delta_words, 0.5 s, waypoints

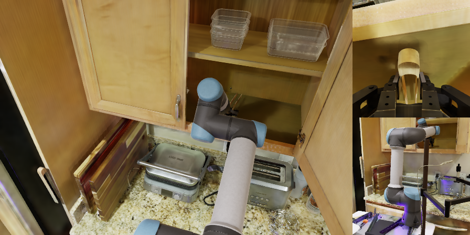R 196 677 865, 33 76 55, -86 0 51, 23. Camera 1226, 0 63 78, 100 0 0

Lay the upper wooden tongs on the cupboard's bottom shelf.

R right 7 down 11 away 11 tipaway 0 open 27
